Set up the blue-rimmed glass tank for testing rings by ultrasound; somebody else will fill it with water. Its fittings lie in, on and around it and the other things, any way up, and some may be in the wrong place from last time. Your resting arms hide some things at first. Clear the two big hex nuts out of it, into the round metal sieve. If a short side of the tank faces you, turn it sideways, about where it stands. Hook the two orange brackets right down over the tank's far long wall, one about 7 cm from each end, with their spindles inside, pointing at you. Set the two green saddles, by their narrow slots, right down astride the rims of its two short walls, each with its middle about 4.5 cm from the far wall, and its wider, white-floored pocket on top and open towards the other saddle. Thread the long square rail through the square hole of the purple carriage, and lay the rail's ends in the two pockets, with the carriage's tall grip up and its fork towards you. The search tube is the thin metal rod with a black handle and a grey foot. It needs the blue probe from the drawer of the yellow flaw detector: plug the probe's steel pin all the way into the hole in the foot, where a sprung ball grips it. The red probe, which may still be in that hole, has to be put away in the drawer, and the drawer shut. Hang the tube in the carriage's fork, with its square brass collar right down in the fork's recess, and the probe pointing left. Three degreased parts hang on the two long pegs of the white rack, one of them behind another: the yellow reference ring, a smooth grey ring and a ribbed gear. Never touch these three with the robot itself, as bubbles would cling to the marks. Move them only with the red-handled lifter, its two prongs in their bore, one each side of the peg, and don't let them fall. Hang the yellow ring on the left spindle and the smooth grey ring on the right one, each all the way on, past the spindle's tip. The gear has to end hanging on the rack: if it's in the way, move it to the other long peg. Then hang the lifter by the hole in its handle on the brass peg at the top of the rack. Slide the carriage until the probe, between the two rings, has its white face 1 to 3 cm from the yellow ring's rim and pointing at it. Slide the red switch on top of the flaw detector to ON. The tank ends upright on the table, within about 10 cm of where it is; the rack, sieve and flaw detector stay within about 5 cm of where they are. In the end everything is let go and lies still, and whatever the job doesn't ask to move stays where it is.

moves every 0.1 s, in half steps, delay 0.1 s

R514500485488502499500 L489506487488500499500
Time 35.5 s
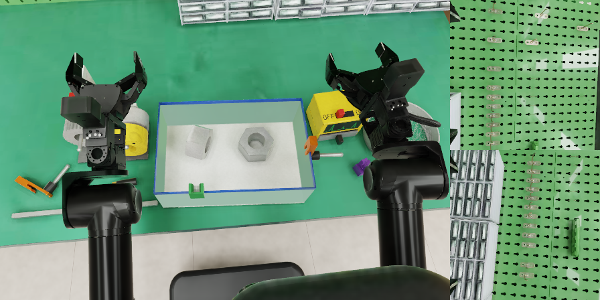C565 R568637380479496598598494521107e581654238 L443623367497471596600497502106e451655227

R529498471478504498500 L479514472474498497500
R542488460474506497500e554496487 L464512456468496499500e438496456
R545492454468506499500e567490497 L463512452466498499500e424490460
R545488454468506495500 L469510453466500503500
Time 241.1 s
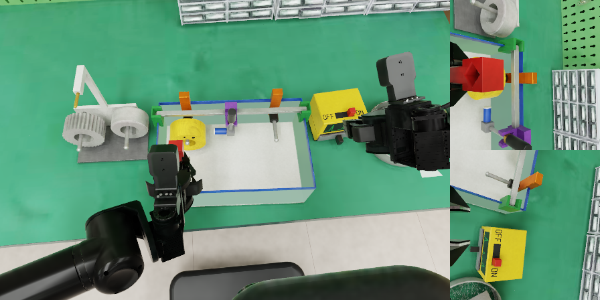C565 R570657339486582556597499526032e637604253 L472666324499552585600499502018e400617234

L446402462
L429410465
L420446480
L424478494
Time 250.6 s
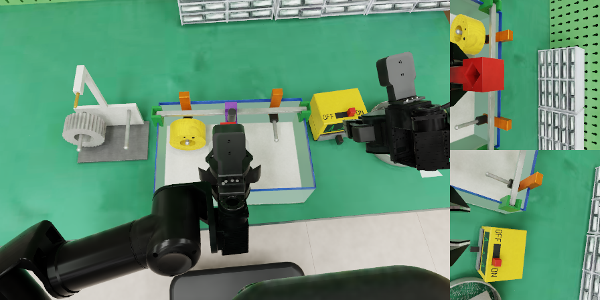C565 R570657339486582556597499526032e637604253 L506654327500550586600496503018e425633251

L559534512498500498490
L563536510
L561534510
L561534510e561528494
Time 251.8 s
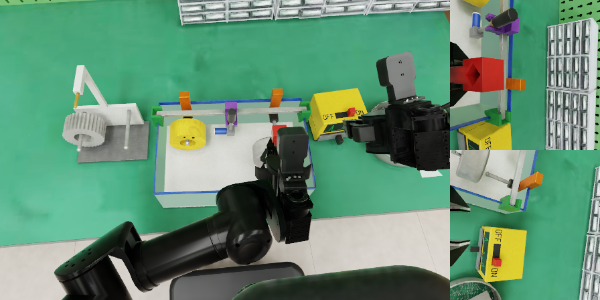C565 R570657339486582556597499526032e637604253 L531667333501551586600494502018e450643253

L514508501e517508492
L514508501e517508492
L514510499
L512506501
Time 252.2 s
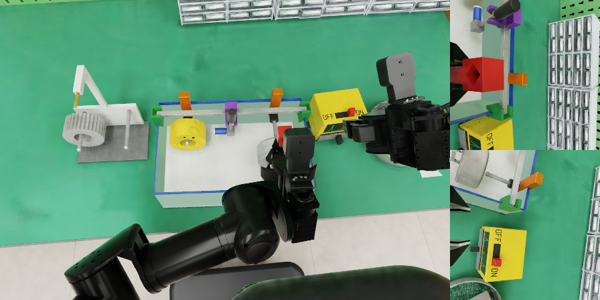C565 R570657339486582556597499526032e637604253 L534669334501551586600495502018e453644253

L508502501
L504502498
hold
hold
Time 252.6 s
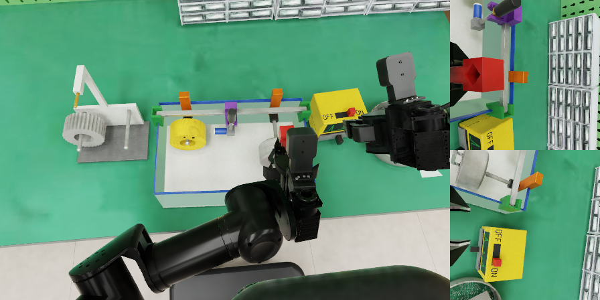C565 R570657339486582556597499526032e637604253 L534669334501551586600494502018e455644254

L500500516
L501500532498500500490
L497498550
L496496558
L495496554
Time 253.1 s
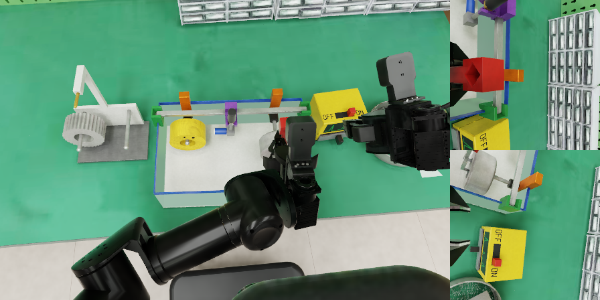C565 R570657339486582556597499526032e637604253 L535670342501552586600494502018e457642256

L495496548
L499502534
L498508524
L499514512
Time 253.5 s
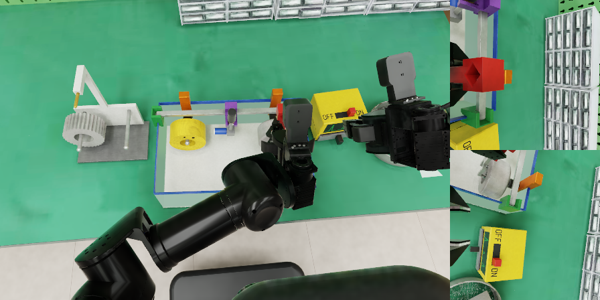C565 R570657339486582556597499526032e637604253 L534671349501552585600494502018e459640259

L497518506e495494508
L500524500e493494505
L498526500
L496520481
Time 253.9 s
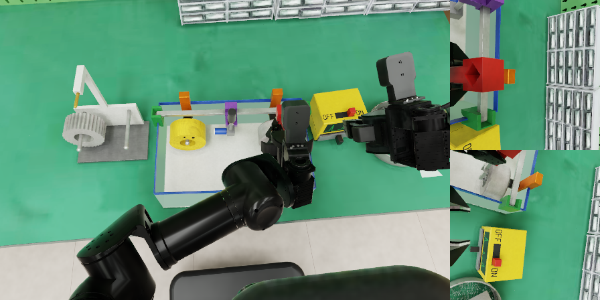C565 R570657339486582556597499526032e637604253 L534674350501551586600494502018e458639259

L498516462
L501510448
L501506450
L502504458
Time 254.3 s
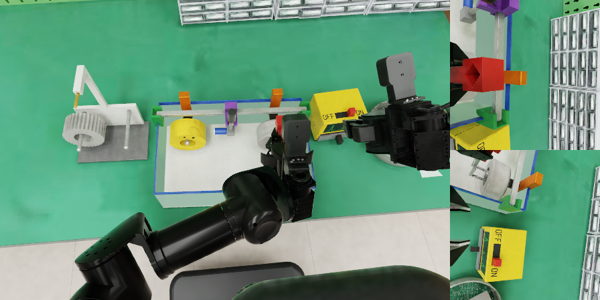C565 R570657339486582556597499526032e637604253 L534675342501551586600494502018e457641257

L501504472
L500504476
L498504478
L498504478
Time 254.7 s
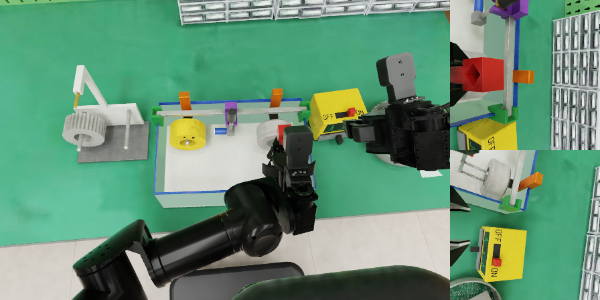C565 R570657339486582556597499526032e637604253 L535676336501551586600494502018e455643254

L498504482
L498504484
L498504482
L498502482
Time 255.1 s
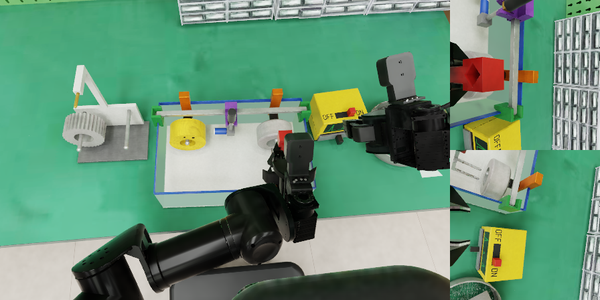C565 R570657339486582556597499526032e637604253 L535676334501551586600494502018e455644253

L499502488
L499504494
L498504496
L498504498
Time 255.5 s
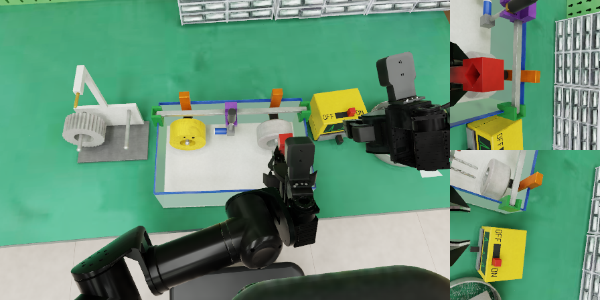C565 R570657339486582556597499526032e637604253 L535676332501551586600494502018e454644253

L498502498
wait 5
L496500516500502500490
L495502532
L493500550
L496498558
L500494560
